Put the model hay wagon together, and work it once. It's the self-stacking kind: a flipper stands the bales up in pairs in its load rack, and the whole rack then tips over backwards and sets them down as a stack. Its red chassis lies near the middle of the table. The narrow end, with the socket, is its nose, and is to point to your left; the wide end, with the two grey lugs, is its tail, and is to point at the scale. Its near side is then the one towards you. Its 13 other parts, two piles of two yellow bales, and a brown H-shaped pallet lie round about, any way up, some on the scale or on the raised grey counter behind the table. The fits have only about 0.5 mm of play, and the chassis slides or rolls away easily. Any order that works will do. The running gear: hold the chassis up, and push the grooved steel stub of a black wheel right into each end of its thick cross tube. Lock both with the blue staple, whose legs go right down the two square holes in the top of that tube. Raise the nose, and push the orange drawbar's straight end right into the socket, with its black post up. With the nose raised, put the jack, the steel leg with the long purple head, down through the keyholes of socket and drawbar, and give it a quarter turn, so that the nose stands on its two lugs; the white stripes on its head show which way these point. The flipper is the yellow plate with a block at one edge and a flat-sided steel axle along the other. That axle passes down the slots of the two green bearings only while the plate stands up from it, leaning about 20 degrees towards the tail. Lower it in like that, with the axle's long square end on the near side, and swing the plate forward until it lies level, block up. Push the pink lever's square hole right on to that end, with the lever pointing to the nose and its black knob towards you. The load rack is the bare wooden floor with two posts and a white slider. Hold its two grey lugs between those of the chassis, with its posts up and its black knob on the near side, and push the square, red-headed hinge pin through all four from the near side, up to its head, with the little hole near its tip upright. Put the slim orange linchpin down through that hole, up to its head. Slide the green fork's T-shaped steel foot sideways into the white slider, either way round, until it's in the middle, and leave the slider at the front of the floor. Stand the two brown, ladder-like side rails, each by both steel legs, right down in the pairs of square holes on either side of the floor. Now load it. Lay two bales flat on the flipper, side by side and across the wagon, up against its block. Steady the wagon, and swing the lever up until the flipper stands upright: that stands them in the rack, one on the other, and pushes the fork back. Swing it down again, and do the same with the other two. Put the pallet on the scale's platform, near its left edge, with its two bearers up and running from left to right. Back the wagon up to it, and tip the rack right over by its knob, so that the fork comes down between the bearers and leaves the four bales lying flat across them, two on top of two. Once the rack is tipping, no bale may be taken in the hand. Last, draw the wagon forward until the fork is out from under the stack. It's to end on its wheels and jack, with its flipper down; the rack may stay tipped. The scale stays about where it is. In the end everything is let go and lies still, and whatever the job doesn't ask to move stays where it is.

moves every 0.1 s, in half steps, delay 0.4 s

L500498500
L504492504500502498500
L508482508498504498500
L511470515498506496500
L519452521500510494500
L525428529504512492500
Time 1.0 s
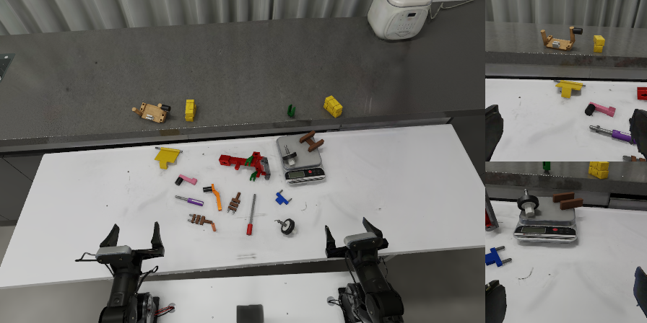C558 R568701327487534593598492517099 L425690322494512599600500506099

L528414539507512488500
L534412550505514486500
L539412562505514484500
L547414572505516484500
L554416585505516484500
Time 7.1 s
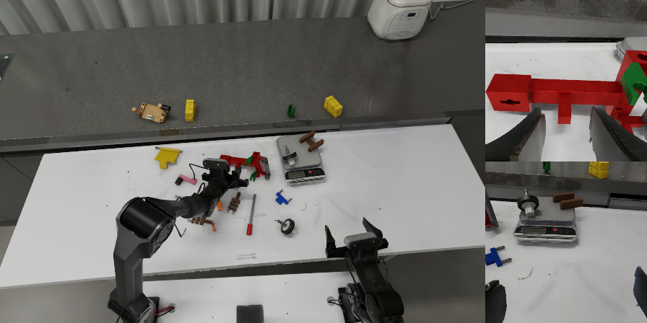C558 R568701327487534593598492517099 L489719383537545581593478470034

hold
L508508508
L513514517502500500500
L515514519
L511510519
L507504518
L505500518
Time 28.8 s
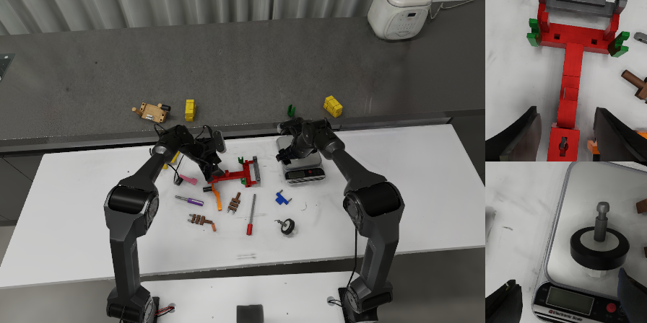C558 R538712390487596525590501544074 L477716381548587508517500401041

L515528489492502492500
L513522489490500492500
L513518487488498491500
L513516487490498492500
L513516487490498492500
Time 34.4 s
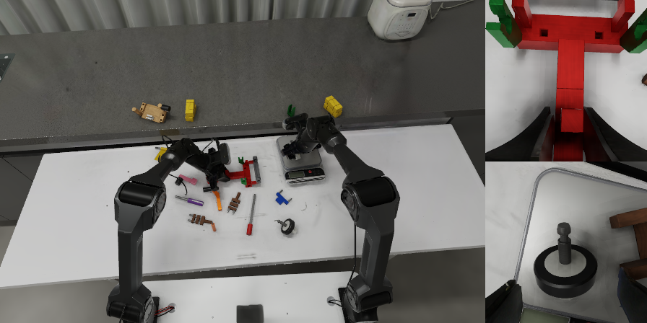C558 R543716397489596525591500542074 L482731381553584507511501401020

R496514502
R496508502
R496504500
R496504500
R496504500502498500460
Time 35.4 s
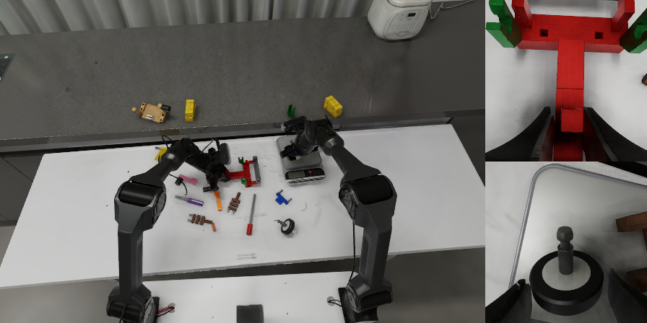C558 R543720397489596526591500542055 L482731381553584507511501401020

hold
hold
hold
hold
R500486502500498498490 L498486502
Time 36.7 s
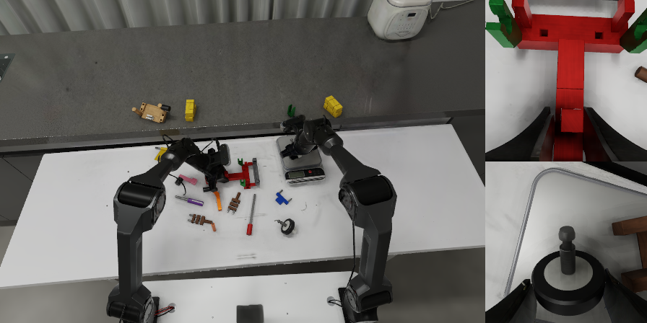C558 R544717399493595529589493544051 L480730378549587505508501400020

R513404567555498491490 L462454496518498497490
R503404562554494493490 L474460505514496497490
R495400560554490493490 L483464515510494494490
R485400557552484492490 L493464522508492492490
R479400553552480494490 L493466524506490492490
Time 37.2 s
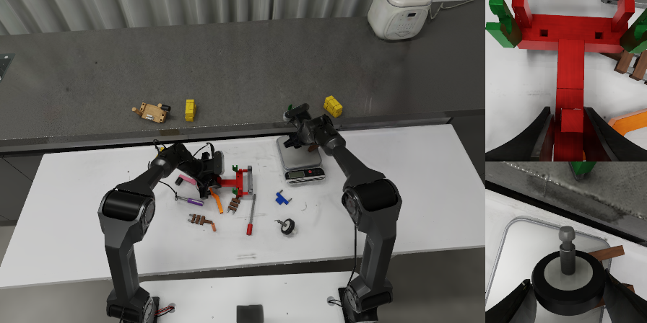C558 R547706408499586551589477540051 L475724371547588508501509400020

R468402549550476494490 L493466522506490492490
R462402542550472494490 L495466522504490492490
R452404538548468492490 L497470520504492492490
R444404531546466492490 L499478514502494494490
R437410525545462490490 L502486508
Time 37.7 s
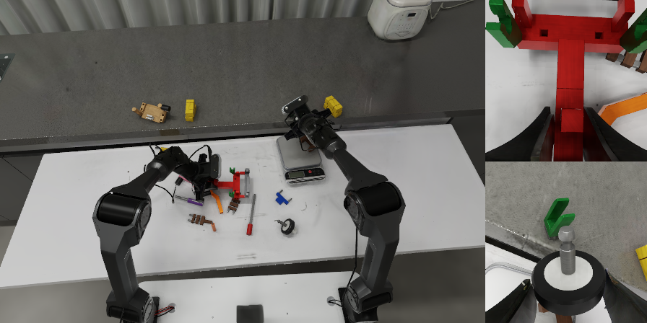C558 R546695418498567574583459539051 L472723370546588511499513401020

R431416519543460490490 L504492502
R427426513541458490490 L502496500
R426436508537456490490
R424448502535456488490
R424458498531456485490
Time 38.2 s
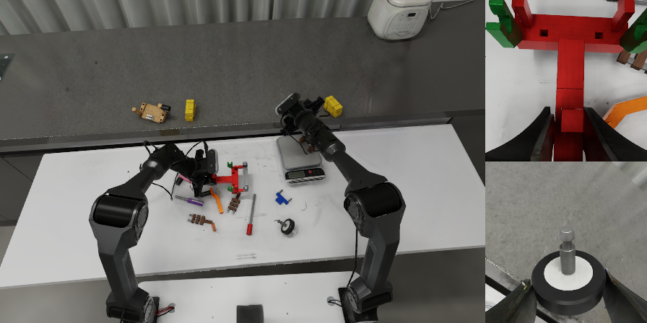C558 R538687423487551585570445544051 L472720372548586514503515401020

R426464494531456485490
R426466492529456485490
R428470489529456485490
R429474487527456485490
R433476485527458485490
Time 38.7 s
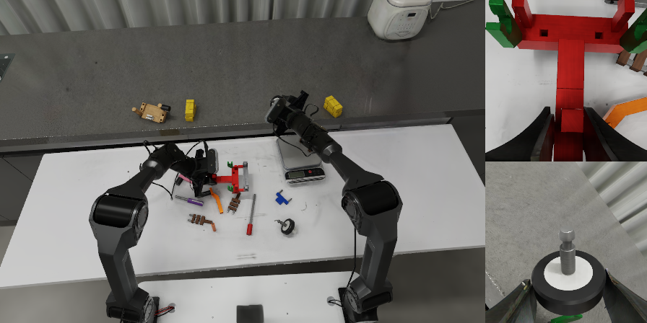C558 R523684424464538585546428552051 L472720372548586514503514401020

R435476485527458487490
R439480483527460487490
R441482483527460487490
R445486481529460487490
R449488482529462487490
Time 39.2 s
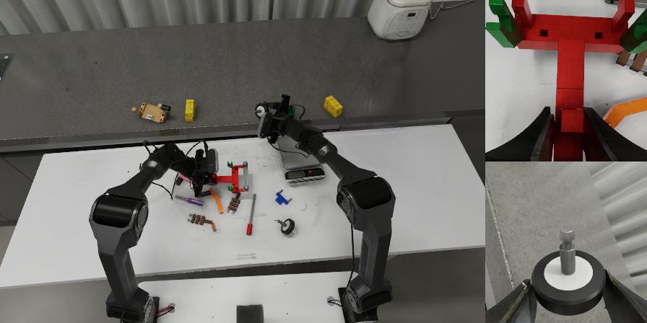C558 R510689420444536575518417553051 L472720372548586514503514401020

R453492482529462487490
R455494484529464489490
R457496484529464489490
R461496484528464491490
R465496486528468493490
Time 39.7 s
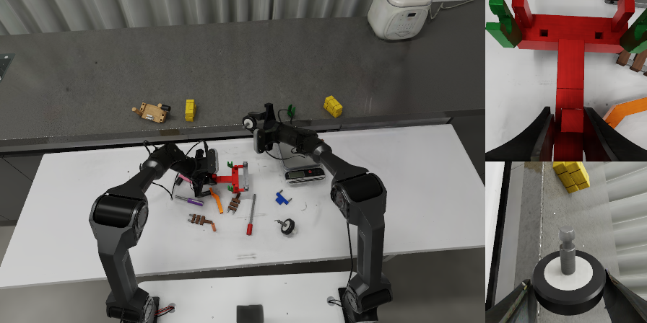C558 R501696415430536562492410544051 L472720372548586514503514401020

R469494486526470495490
R472490491526474497490
R474488493524476499490
R476486495524478501490
R478484495524480503490
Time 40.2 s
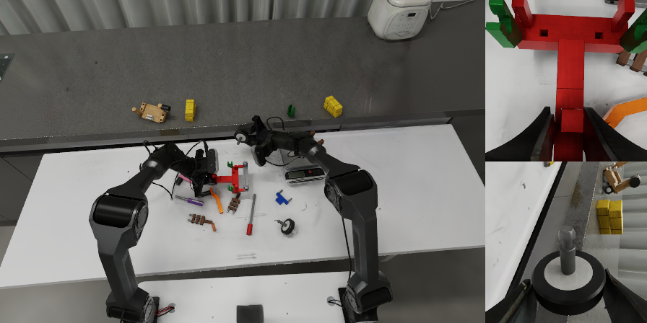C558 R493707409420539545468408523051 L472720372548586514503514401020

R480484495524482505490
R480482495522482505490
R484472503516490509490
R486468503514492509490
R486466505514494511490
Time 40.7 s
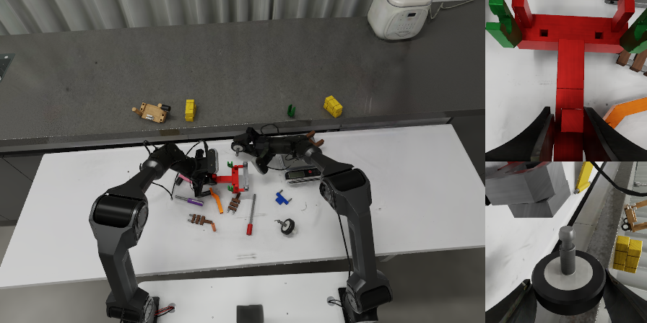C558 R490714405415541534459409507051 L472720372548586514503514401020

R486464503514492511490
R488462507512496511490
R488460507509498512490
R488460505509498512490
R486462503509496512490
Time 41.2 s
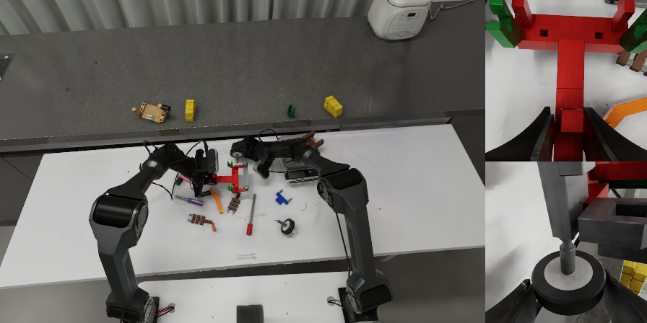C558 R489720402413541528456410494051 L472720372548586514503514401020

R488464503507498514490
R490462506505500514490
R492458510503502514490
R491456512501504514490
R491456514501506514490
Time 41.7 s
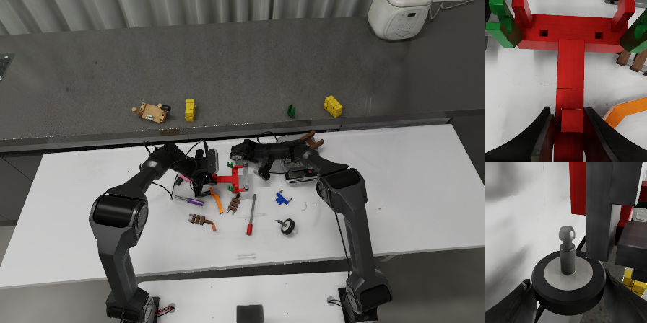C558 R488721400412540525456411488051 L472720372548586514503514401020

R491456514501506514490
R491456514501506514490
R493460512501504512490
R496466508504502508490
R496472506504502506490
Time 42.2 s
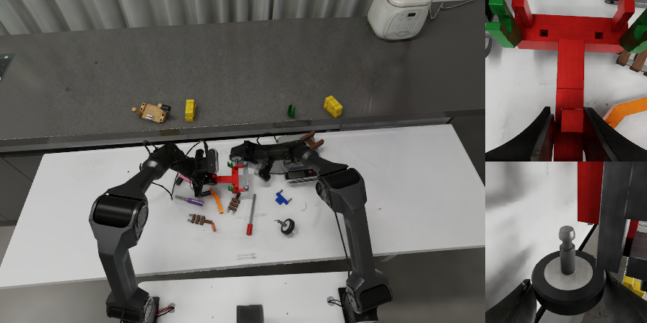C558 R488721400411540524457411487051 L472720372548586514503514401020

R498480504
R500490504
R500496500
hold
hold
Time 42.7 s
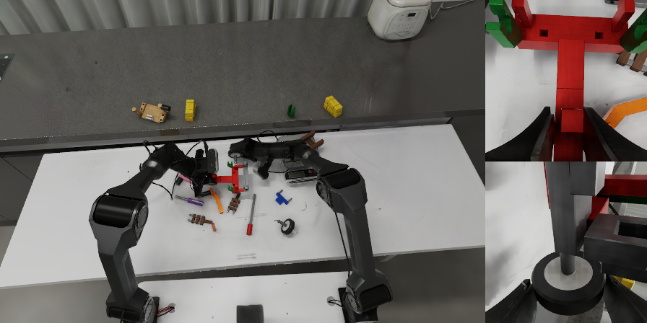C558 R487717401410535527461409488051 L472720372548586514503514401020

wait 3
R498502494
R499502488502500502490
R499504486
R499506484
R501506484
R501506488
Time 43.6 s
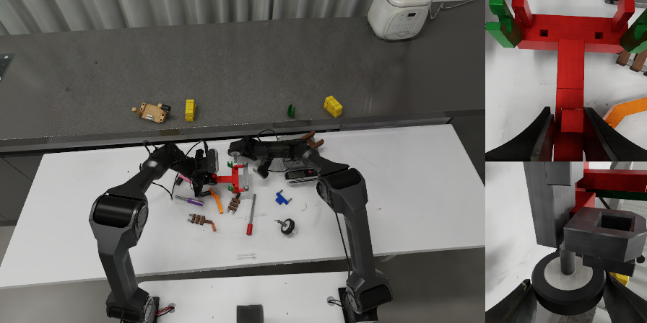C558 R487716401410534527462409487051 L472720372548586514503514401020

R500506494
R500506496
R502506496
R502506496
R500506496
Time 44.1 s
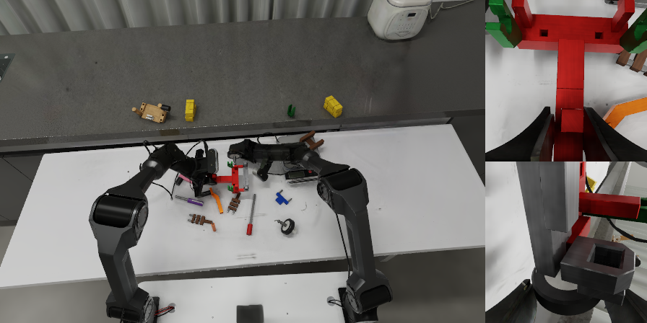C558 R487716399410533528462408486051 L472720372548586514503514401020

R500506496
R500504498
hold
hold
hold
R502504502500502502490
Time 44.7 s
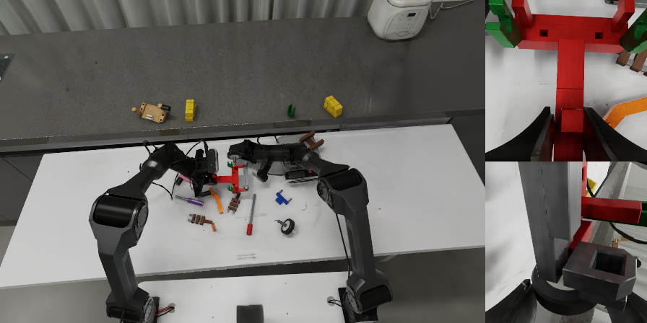C558 R487716398410533528462408486051 L472720372548586514503514401020

R506506504
R506506502
R504506502
R504506502
R504506502
R502506500
R500504496
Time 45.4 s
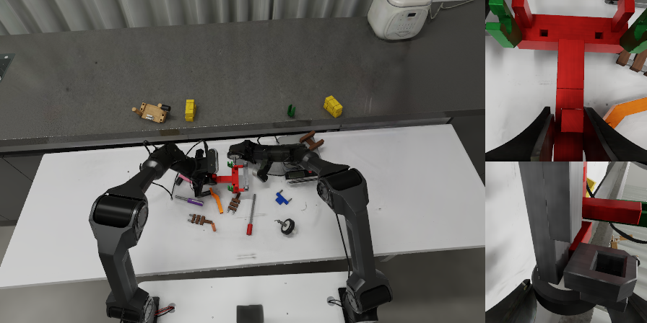C558 R487716398409532528463408486051 L472720372548586514503514401020

R500504494
R500504494
R498500494
R498496496
R498496494
R498496494
R500498492
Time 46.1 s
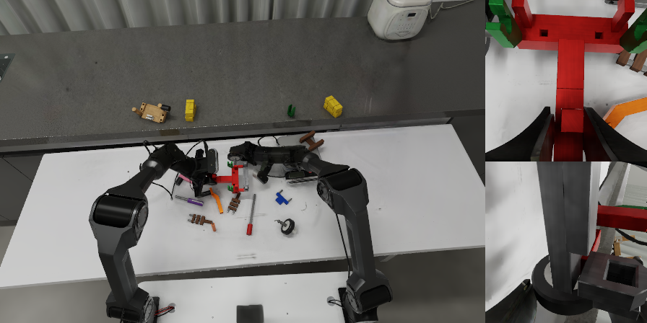C558 R487718397410532528463408487051 L472720372548586514503514401020

R500500490
R498500492
R498500494
R498500496
R498500496
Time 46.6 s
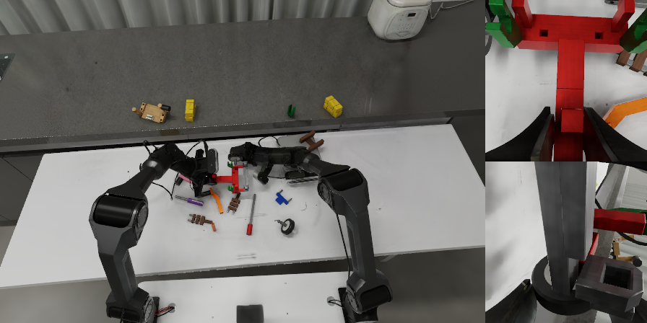C558 R488717396410532529463408487051 L472720372549586514503514401020

R498500496
hold
hold
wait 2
R500502492
R501504486
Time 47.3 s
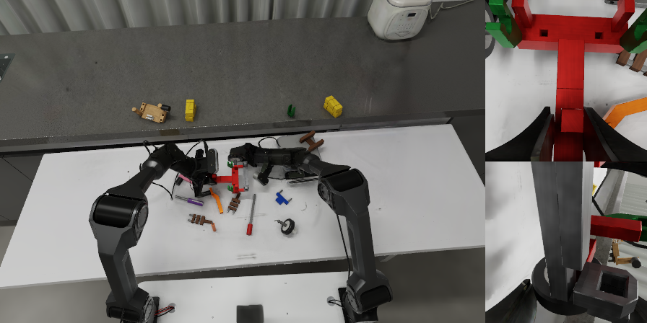C558 R487717396410532529463408487051 L472720372549586514503514401020

R501504480
R501504478
R501504486
R501504488
R501504488
R501504486
R501504484
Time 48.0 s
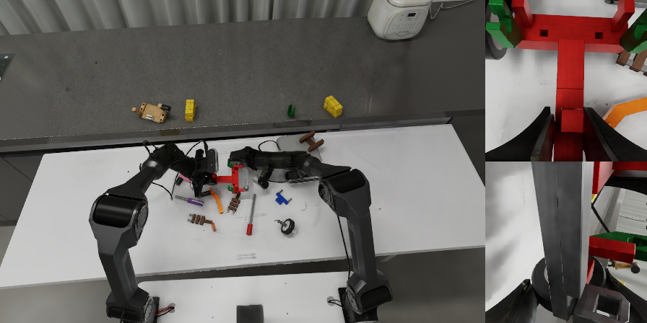C558 R487718392410533528463408486051 L472720372548586514503514401020

R501506482
R501506486
R500504492
R498504494
R498504494
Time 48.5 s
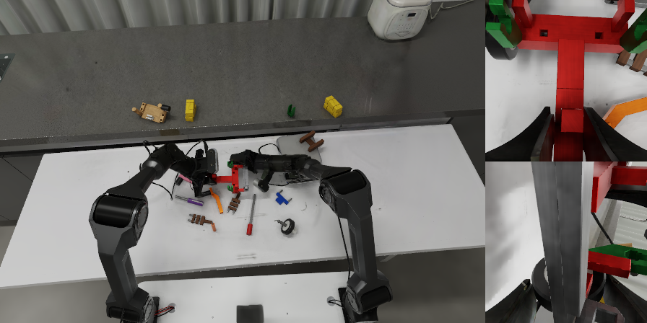C558 R488718389410533529462408486051 L472720372548586514503514401020

R498504494
R498504494
R498504494
R498502496
R498502496
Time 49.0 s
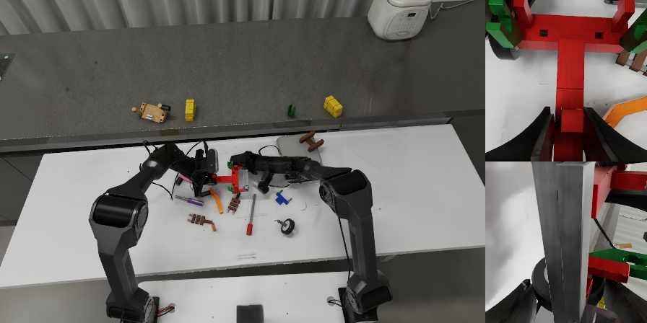C558 R488718388410532529463408486051 L472720372549586514503514401020

R498502496
R498502496
R498502496
hold
hold
R500502498498500498514
R500502498498500498507
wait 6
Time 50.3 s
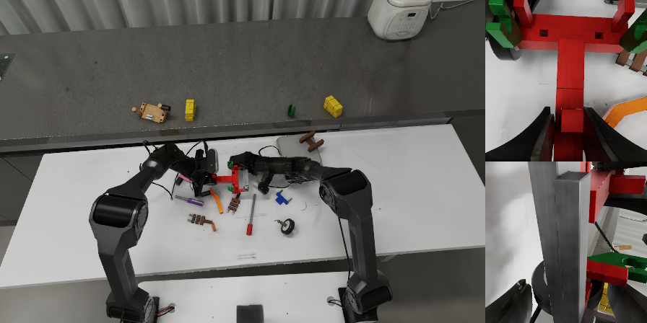C558 R488718388410532529463408487058 L472720372549586514503514401020

hold
hold
hold
R518494507
R533488514
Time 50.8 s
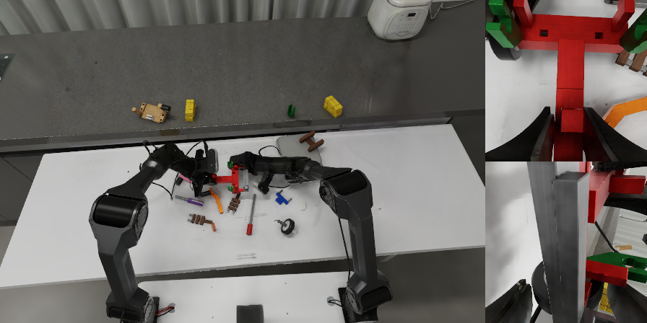C558 R488718388410533529463408487058 L472720372549586514503514401020

R547480518
R559472523
R561468529500506504500
R556466533500510504500
R546466536502516504500
R540466538502520504500
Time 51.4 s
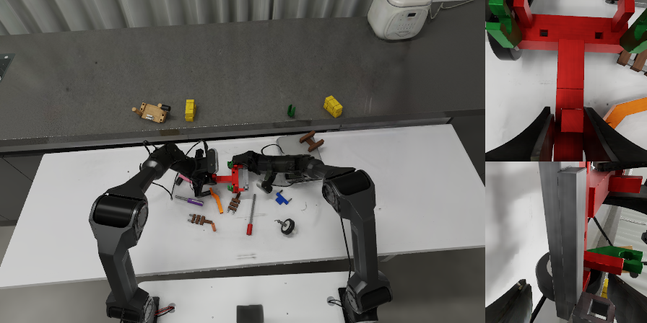C558 R492717388410534527461409486058 L472720372548586514504515401020

R538468540502524504500 L502498500492502500490
R540472544500528504500 L502496502484502499490
R544474546500532502500 L500506504476500499490
R548474548500532502500 L496522502472500499490
R554472549500536502500 L492526496478500501490
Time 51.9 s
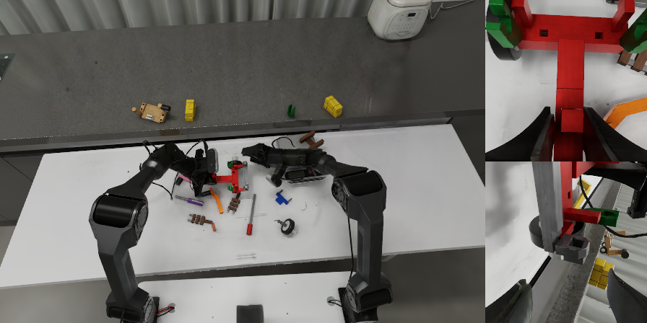C558 R499710392411533533461409486058 L472719373549586514504514401020

R558470551500538502500 L494522492486502501490
R566468551500544502500 L496512490492502502490
R574468552498548504500 L498508490494502500490
R584468548496552504500 L498508492
R592470544494554504500 L496508490
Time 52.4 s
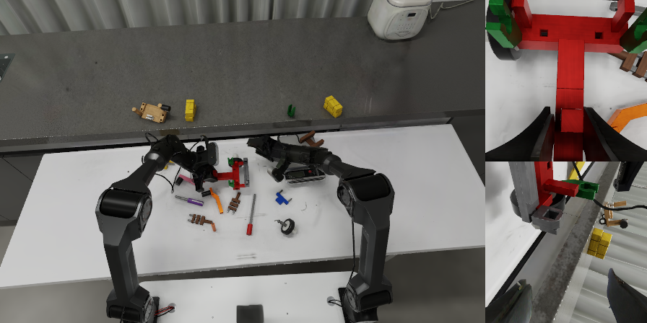C558 R505704398418532548460409492058 L472720375550587505505503400020

R598476537490554502500 L498506492
R601480529488554501500 L498504494
R603490519484554503500 L498504496
R602498509482552503500
R600506499480550503500
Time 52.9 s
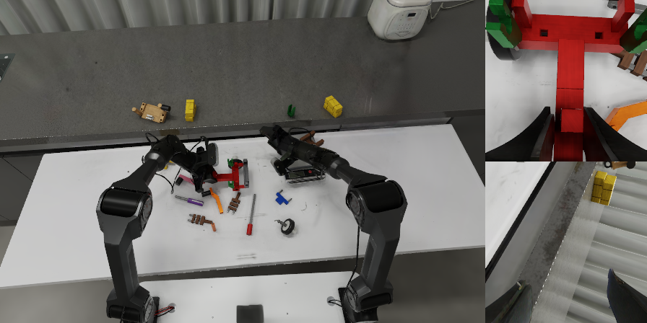C558 R517697404436533570461408507058 L472721374550587504505501400020

R597512491478548503500
R593522478474546505500
R590528470472542505500
R582536460470540507500
R576542454468538506500
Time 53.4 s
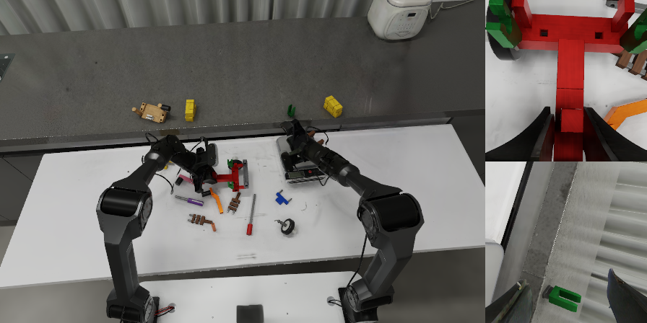C558 R534695404462541583468410530058 L472721374550587503505501400020

R567548445466534506500
R559552441464532508500
R544542460474522505500
R536544456472520505500
R535548446470522507500
